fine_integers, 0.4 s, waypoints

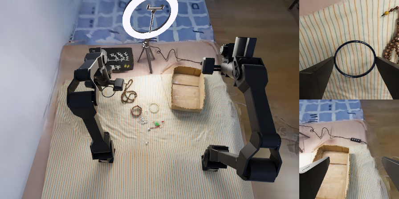R 353 -230 269, 73 -1 -69, 0 -100 2, 86. L 323 282 44, 1 -1 -100, -4 -100 1, 65. Camera -138 40 831, 47 2 -88, 7 -100 2
35289,-23001,26930,28676,210,12342,8600,32271,28240,4390,31331,-658,184,6496

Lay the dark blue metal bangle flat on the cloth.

35282,-23002,26949,28663,190,12365,8600,38232,28761,3112,31176,2930,205,5833
